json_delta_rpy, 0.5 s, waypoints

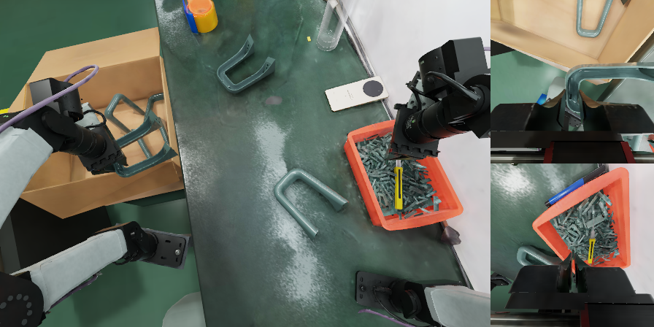R 297 -238 113, 21 -2 -98, -10 -100 0, 4. L 189 413 80, 14 24 -96, 66 -75 -9, 26. Camera 86 14 610, 27 13 -95, 17 -98 -8

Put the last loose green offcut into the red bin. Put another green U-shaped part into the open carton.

{"right": {"position": {"x": -42.1, "y": -61.9, "z": -10.6}, "rotation": {"roll": 1.3, "pitch": -4.5, "yaw": 4.7}, "grip": 0.00}, "left": {"position": {"x": 6.3, "y": 82.2, "z": -3.4}, "rotation": {"roll": -3.3, "pitch": 2.1, "yaw": 3.0}, "grip": 0.00}}
